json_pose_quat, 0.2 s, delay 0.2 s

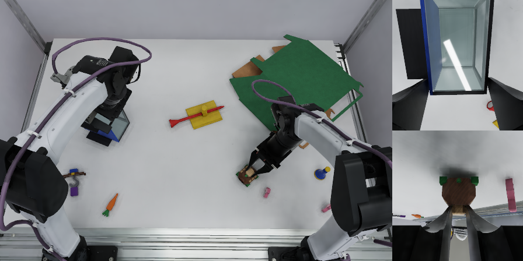R 246 -178 55, -18 30 -94, -75 -65 -6, 20. L 378 237 141, 22 48 -85, 92 -39 2, 77. Camera 1 -7 860, 42 0 -91, 1 -100 0
{"right": {"position": [0.246, -0.178, 0.055], "rotation": [0.100, -0.898, 0.404, 0.146], "gripper": 0.020}, "left": {"position": [0.378, 0.237, 0.141], "rotation": [0.143, -0.799, -0.535, -0.233], "gripper": 0.077}}

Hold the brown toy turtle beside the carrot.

{"right": {"position": [0.230, -0.176, 0.048], "rotation": [0.092, -0.888, 0.411, 0.187], "gripper": 0.000}, "left": {"position": [0.378, 0.238, 0.141], "rotation": [0.145, -0.799, -0.534, -0.235], "gripper": 0.036}}
